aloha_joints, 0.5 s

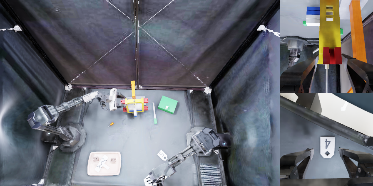R joints 32 17 9 10 62 -86, -251 -134 57, -14 -7 -99, -41 91 0, 59. L joints 43 -6 30 127 -36 73, 217 76 198, 7 -77 -64, 100 9 0, 42. Camera -241 -32 1236, 45 1 -89, 2 -100 0
[0.747, -0.108, 0.521, 2.218, -0.628, 1.279, 0.70, 0.561, 0.302, 0.157, 0.174, 1.076, -1.501, 0.98]

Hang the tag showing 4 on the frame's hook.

[0.747, -0.108, 0.521, 2.218, -0.628, 1.279, 0.01, 0.558, 0.312, 0.150, 0.190, 1.081, -1.500, 1.00]
